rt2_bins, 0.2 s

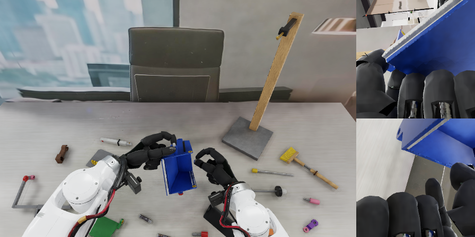R 474 -86 103, 39 90 22, -83 23 50, 19, tips -16 -134 191, -7 -158 190, -19 -117 104, -9 -115 98, 5 -116 88. L 445 -11 214, -5 -92 38, 82 -25 -51, 12, tips -12 146 196, -9 160 188, -13 122 113, 1 121 103, 13 122 90. Camera 90 -16 695, 69 -1 -73, -2 -100 0

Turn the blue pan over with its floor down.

0 132 137 131 128 129 128 209 128 128 128 128 128 128 128 128 128 128 128 128 128 128 128 128 128 128 128 128 128 255 128 128 128 128 128 128 128 128 128 128 128 128 128 128 128
